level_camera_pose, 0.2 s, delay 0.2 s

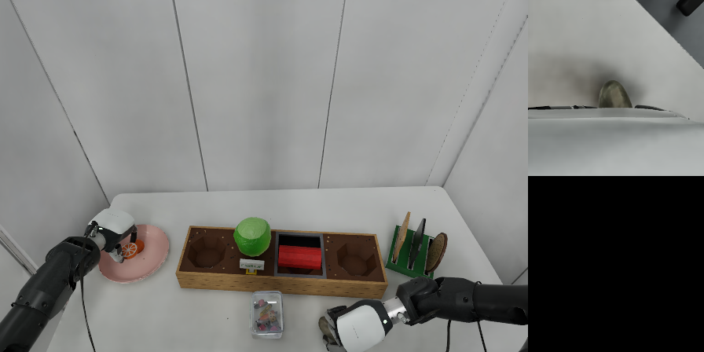R 160 810 322, -22 94 25, -76 -1 -65, 38, tips -61 122 174, -54 183 167, -41 122 106, -58 127 97, -85 124 93. L -388 750 518, -13 99 3, 23 0 97, 50, tips -5 118 188, -5 187 182, 5 124 115, 24 129 113, 45 130 116. Camera 834, -1 68 74, 100 1 0
R540703331478594525424499435038t500500500i500500500m500500500r500500500l500500500 L403687379487599503523500597050t500500500i500500500m500500500r500500500l500500500

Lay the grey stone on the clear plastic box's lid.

R540691330478594525424499435000 L403687379487599503523500597000
